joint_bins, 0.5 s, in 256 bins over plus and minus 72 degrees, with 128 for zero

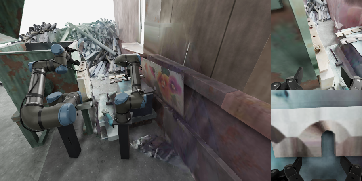R joints -80 -141 -61 -70 87 -6, 799 -291 17, 0 -7 -100, 28 -96 7, 88. L joints -69 -18 -134 -66 83 13, 259 198 406, 80 15 -59, 11 -99 -10, 87. Camera -829 -426 742, 88 3 -48, 4 -100 0

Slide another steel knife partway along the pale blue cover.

128 134 124 126 128 128 255 128 128 128 128 128 128 254
